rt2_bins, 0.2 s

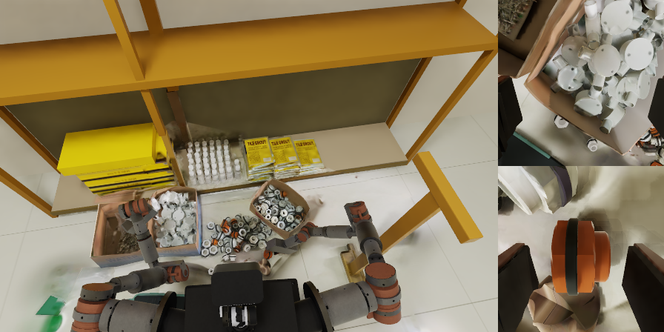R 362 -172 56, 5 48 -87, -8 -87 -49, 49. L 457 442 346, 25 -1 -97, 64 -75 17, 72. Camera -124 -23 1629, 56 -3 -83, -7 -100 -1

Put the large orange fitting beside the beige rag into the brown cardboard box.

0 129 131 122 128 128 128 85 128 128 128 128 128 128 0
